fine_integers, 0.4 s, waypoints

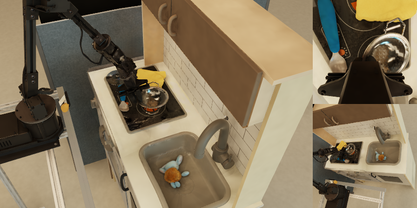R 281 50 109, 29 -6 -96, 93 -23 29, 11. Camera 92 -622 775, 25 66 -71, 93 -36 0
28141,4960,10852,22848,17866,2772,1071

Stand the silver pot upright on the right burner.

28040,4973,10807,22847,17889,2740,4398
